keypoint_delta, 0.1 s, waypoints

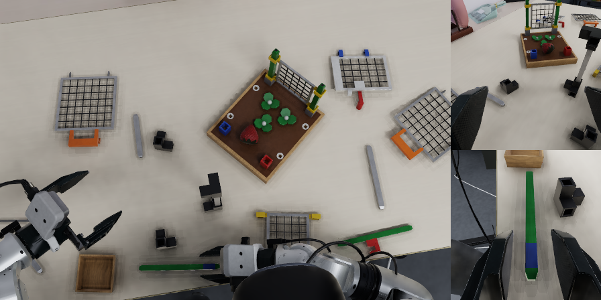R -34 898 56, -92 40 -2, -3 -1 100, 32. L -199 763 156, 71 29 64, 67 0 -75, 82. Camera 938, 0 96 29, 100 0 0

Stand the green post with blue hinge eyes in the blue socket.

R484520499500500506500500498 L500501501503498496497500502
